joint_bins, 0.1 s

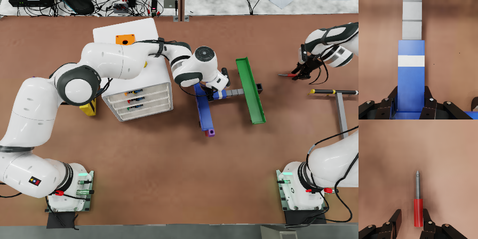R joints -7 25 -5 -125 26 145 -116, 540 -609 29, 1 24 -97, 99 -13 -2, 37. L joints -27 60 -45 -79 44 130 4, 401 -132 62, 1 -19 -98, -99 -13 1, 39. Camera -98 20 1039, 36 0 -93, -1 -100 -1

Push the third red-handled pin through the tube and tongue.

129 128 127 128 128 128 129 0 128 128 128 128 128 128 128 0
